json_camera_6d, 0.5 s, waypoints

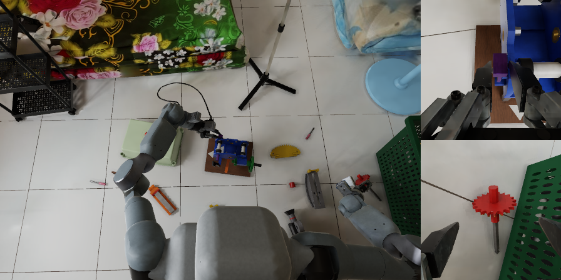R 738 222 1392, 54 -17 82, 64 -55 -54, 86. L 46 -20 1411, 71 31 63, -13 94 -32, 18. Camera 1515, 0 -32 -95
{"right": {"position": [0.738, 0.222, 1.392], "rotation": [-0.547, -0.815, 0.191, 0.636, -0.553, -0.538], "gripper": 0.086}, "left": {"position": [0.046, -0.020, 1.411], "rotation": [0.691, -0.141, -0.709, -0.133, 0.939, -0.317], "gripper": 0.018}}

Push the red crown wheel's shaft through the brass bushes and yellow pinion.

{"right": {"position": [0.738, 0.223, 1.392], "rotation": [-0.547, -0.815, 0.190, 0.637, -0.553, -0.537], "gripper": 0.087}, "left": {"position": [0.021, -0.031, 1.387], "rotation": [0.693, -0.142, -0.707, -0.132, 0.939, -0.317], "gripper": 0.021}}
